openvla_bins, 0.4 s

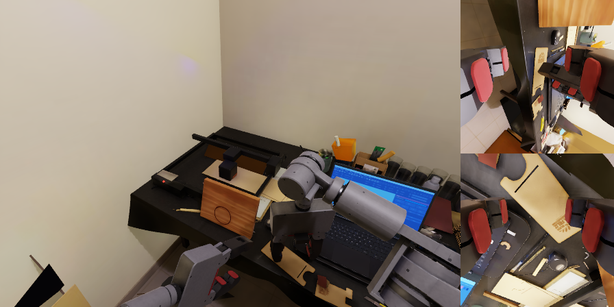R 234 369 805, 9 77 63, -100 9 4, 106. L 33 357 734, 56 13 82, 38 -92 -10, 106. Base. Camera 802, -1 -83 -56

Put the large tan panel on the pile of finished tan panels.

127 129 132 130 152 150 255 128 128 128 128 128 128 255 128 128 128
